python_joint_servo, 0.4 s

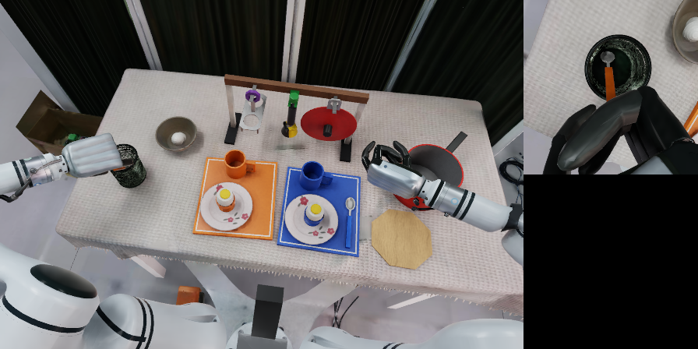R joints 13 -91 72 -65 154 66 -31, 453 -210 208, 90 -3 -43, -5 98 -19, 38, tips -24 98 118, -41 128 136, -37 79 86, -44 88 62, -63 86 55. L joints -24 -67 0 -44 132 83 -5, 346 415 119, 17 2 -99, 47 -88 7, 32, tips 5 92 116, 25 120 142, 24 83 82, 40 84 70, 57 81 61. Camera 5 1 834, 47 7 -88, 15 -99 0
right.servo_j([0.219, -1.593, 1.258, -1.128, 2.686, 1.149, -0.546])
right.gripper.move(0.038)
right.move_thumb(-0.024, 0.098, 0.118)
right.move_index(-0.041, 0.128, 0.136)
right.move_middle(-0.037, 0.079, 0.086)
right.move_ring(-0.044, 0.088, 0.062)
right.move_little(-0.063, 0.086, 0.055)
left.servo_j([-0.412, -1.172, 0.001, -0.761, 2.308, 1.444, -0.083])
left.gripper.move(0.032)
left.move_thumb(0.005, 0.092, 0.116)
left.move_index(0.025, 0.120, 0.142)
left.move_middle(0.024, 0.083, 0.082)
left.move_ring(0.040, 0.084, 0.070)
left.move_little(0.057, 0.081, 0.061)

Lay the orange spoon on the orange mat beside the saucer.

right.gripper.move(0.045)
left.servo_j([-0.409, -1.247, 0.001, -0.675, 2.306, 1.458, -0.083])
left.gripper.move(0.000)
left.move_thumb(0.003, 0.096, 0.108)
left.move_index(0.024, 0.109, 0.137)
